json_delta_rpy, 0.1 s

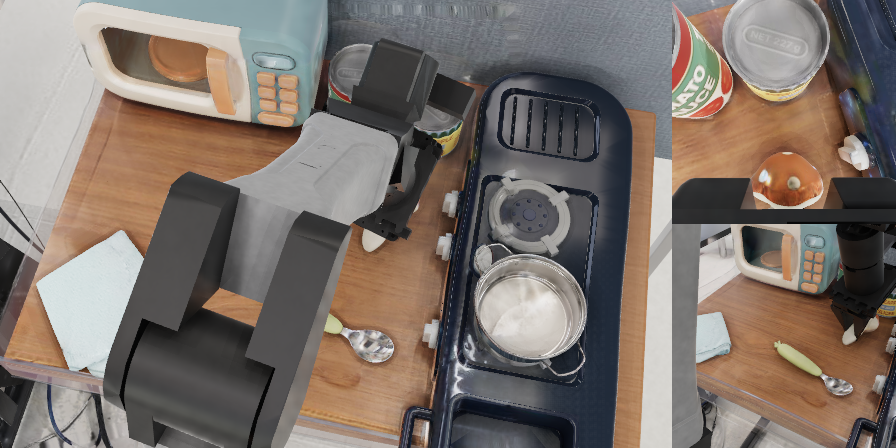R 370 -80 16, 38 -14 -91, -32 -95 1, 15. Camera -26 -103 822, 44 7 -90, 17 -99 0

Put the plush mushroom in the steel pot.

{"arm": {"position": {"x": -0.1, "y": 0.2, "z": 7.6}, "rotation": {"roll": -0.1, "pitch": -0.1, "yaw": 0.0}}}
